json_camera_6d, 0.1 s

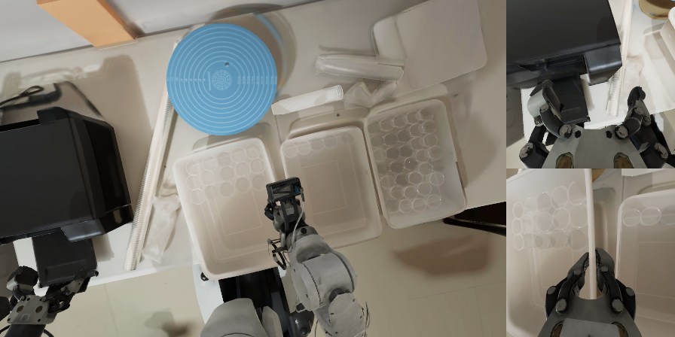R 54 62 591, -31 -60 74, 95 -25 20, 7. L -461 231 521, 2 -82 58, 100 3 0, 120. Camera 710, 0 4 -100
{"right": {"position": [0.054, 0.062, 0.591], "rotation": [-0.060, -0.763, -0.644, 0.947, -0.247, 0.204], "gripper": 0.007}, "left": {"position": [-0.461, 0.231, 0.521], "rotation": [0.016, -0.576, -0.817, 1.000, 0.026, 0.001], "gripper": 0.120}}

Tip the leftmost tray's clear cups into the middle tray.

{"right": {"position": [0.081, 0.044, 0.548], "rotation": [-0.015, -0.746, -0.666, 0.935, -0.246, 0.255], "gripper": 0.000}, "left": {"position": [-0.461, 0.231, 0.521], "rotation": [0.016, -0.576, -0.817, 1.000, 0.026, 0.001], "gripper": 0.120}}
